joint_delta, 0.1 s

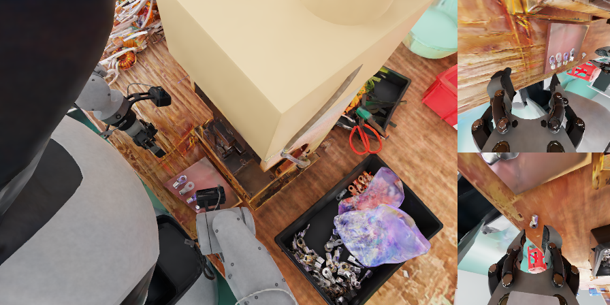R joints -46 -44 3 -120 -48 20 79, 186 -129 46, -2 2 -100, 86 -51 -3, 33. L joints 30 -18 20 -122 -17 19 -9, 212 177 77, 17 -47 -87, -7 -88 47, 70. Camera 145 -192 954, 22 24 -95, 75 -67 0

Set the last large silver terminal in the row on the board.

R541483455508508528495502 L500500500500500500500501
